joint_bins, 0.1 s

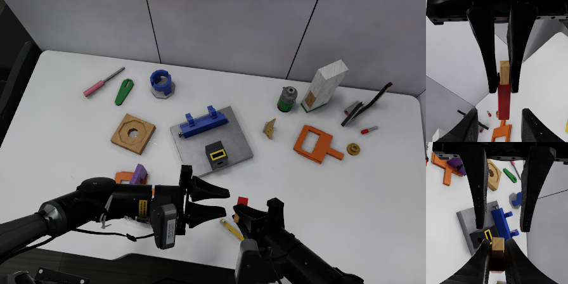R joints 43 57 -36 28 18 -92, 213 -79 271, 53 67 -51, 68 1 73, 12. L joints -36 88 -41 63 -51 9, 230 -39 262, 17 -97 -18, -67 2 -74, 35. Camera 101 -46 870, 38 6 -92, 16 -99 0

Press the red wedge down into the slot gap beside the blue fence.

128 123 132 130 125 126 0 127 129 125 131 128 128 89
